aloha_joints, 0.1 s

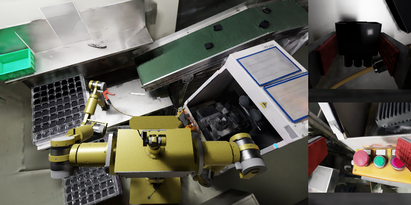R joints -110 106 -155 100 -76 -99 -66, 400 -260 134, 65 -42 -63, -75 -49 -44, 82. L joints -118 -92 101 -70 -4 98 -112, 519 429 29, 1 -1 -100, 98 18 0, 49. Camera -146 -1 1341, 47 0 -88, -1 -100 -1
[-2.062, -1.603, 1.769, -1.219, -0.068, 1.703, -1.950, 0.59, -1.911, 1.852, -2.699, 1.741, -1.335, -1.721, -1.158, 0.98]

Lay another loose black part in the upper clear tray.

[-2.087, -1.604, 1.764, -1.295, -0.071, 1.801, -1.952, 0.06, -1.911, 1.852, -2.699, 1.741, -1.335, -1.721, -1.158, 1.00]
